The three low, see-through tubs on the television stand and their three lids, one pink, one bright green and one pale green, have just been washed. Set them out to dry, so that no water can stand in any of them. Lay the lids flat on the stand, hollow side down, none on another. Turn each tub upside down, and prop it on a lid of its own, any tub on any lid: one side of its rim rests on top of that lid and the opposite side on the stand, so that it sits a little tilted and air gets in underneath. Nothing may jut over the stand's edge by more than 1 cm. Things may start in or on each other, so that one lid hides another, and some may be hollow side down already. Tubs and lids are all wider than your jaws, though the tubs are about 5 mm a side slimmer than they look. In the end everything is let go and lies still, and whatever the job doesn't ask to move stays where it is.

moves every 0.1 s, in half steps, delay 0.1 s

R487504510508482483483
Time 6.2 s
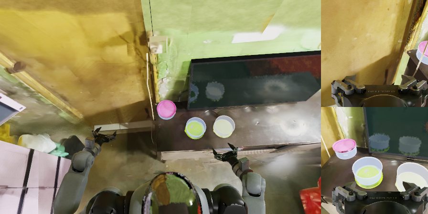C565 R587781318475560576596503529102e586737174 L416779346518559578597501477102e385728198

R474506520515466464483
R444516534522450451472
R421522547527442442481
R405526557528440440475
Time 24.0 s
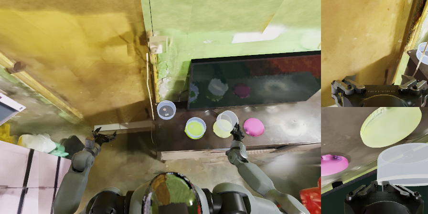C565 R635808363530538587419463545010e635731226 L416779346518559578597501477102e385728198

R559506506538538572491e424588445
R567508503538538572491
R569510503538536572491
R568510507540536571491
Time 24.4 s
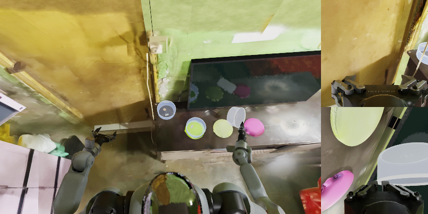C565 R645810365534532588465417544010e622746217 L416779346518559578597501477102e385728198

R568510507542534571491
R566512508542532573492
R569516505542532573492
R568516507544530571492
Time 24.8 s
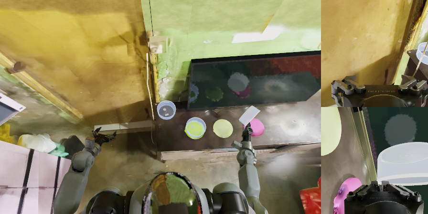C565 R657812367538526589524405517009e608758219 L416779346518559578597501477102e385728198

R568520507544528571492
R565524506544526573492
R563526506544524573492
R559532504544522571492
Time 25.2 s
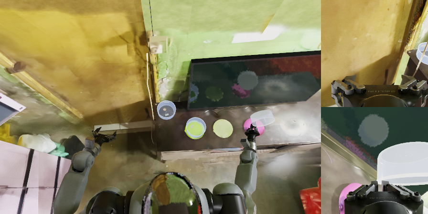C565 R669815369542518589571432480009e597767228 L416779346518559578597501477102e385728198

R555534505546522571492
R543538502538518560492
R533538502531514550492
R520536501523510537492
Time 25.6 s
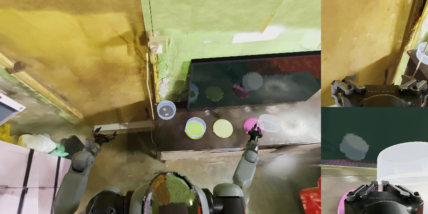C565 R679821370546512588588481456009e592770242 L416779346518559578597501477102e385728198

R512530500518506526492
R504522499508502515492
R502510500
hold
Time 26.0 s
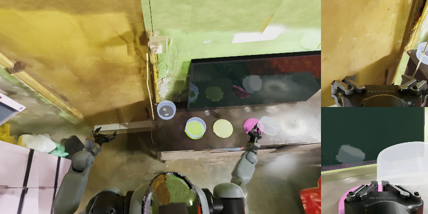C565 R681825370547511587588500452009e592770249 L416779346518559578597501477102e385728198

hold
hold
R500500502500502500514
R500500500500502500507
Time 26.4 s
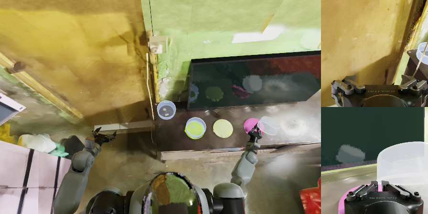C565 R681825370548511587588500452010e592770249 L416779346518559578597501477102e385728198

hold
hold
hold
hold
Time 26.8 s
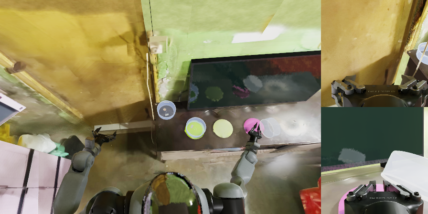C565 R681825370548511587588500452016e591770248 L416779346518559578597501477102e385728198

R494512489483500508500
R489522479468500516500
R480504474470498514500
R477500475476498513500
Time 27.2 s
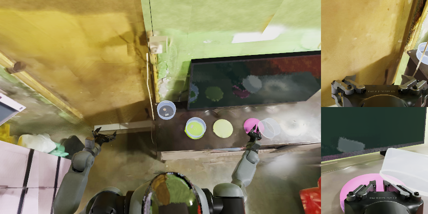C565 R679830367546529584587500451016e590771242 L416779346518559578597501477102e385728198

R467494466487500506500
R460488459
R459468465
R468440474
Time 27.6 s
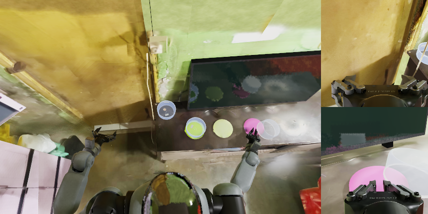C565 R672829360545539581587500452016e586772232 L416779346518559578597501477102e385728198

R487446492e501494464
R496478499e510494483
R496500501
R496502503
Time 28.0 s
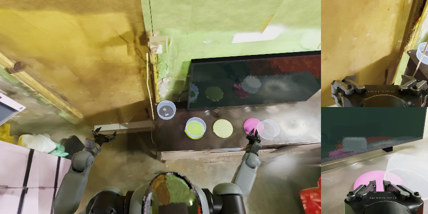C565 R670822357545538581587500451016e585771225 L416779346518559578597501477102e385728198

hold
hold
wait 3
R486490500489486481500
R472480500479472460500
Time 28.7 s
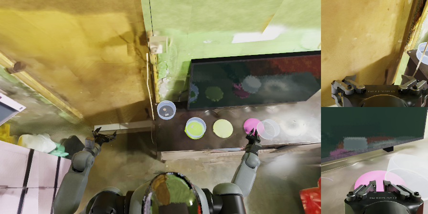C565 R669822358544538581588497453016e586771224 L416779346518559578597501477102e385728198

R446474501472462443506
R424476502467454434506
R404480503467452430507
R400476503468452428500
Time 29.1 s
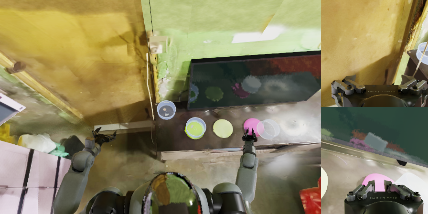C565 R658817358538538584586451484021e595764215 L416779346518559578597501477102e385728198

R390480504471450429505
R392480504472450427500
R389484500474450427505
R385482501476450426500
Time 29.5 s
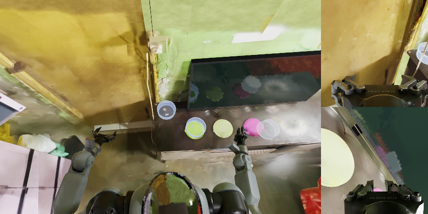C565 R638814358529539588545414523027e608753208 L416779346518559578597501477102e385728198

R387484501478450426500
R385484503478448426500
R387486501482450426500
R387482503486450425500
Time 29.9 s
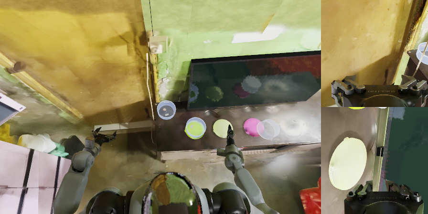C565 R617810358519540590480412543029e623742212 L416779346518559578597501477102e385728198

R387486503486450427500e534476546
R392482504488448427500e519490540
R400484503490450427500
R405484502494452426500
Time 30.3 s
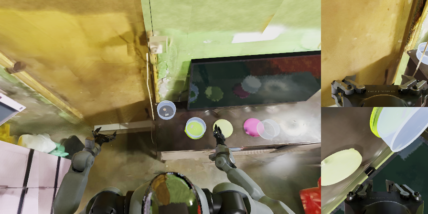C565 R595808358508541591422446532029e631736221 L416779346518559578597501477102e385728198

R420486502496458436500
R434490503497462446500
R460490503500470458500
R476494501500478466500
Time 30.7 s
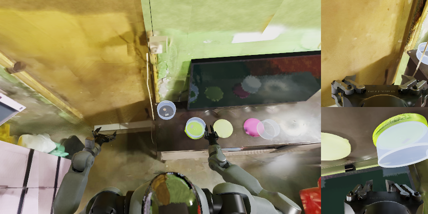C565 R581806359500542591401488505029e634735229 L416779346518559578597501477102e385728198

R490496501500488482500
R494494503
hold
hold
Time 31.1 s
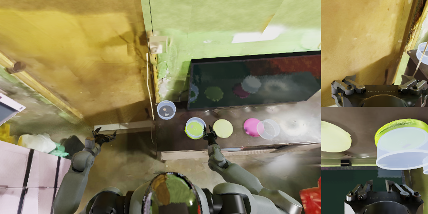C565 R579805359498542591400500497029e634735232 L416779346518559578597501477102e385728198

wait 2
R499524520
R499552538
R504558532
R507550519
R503538508500502500495
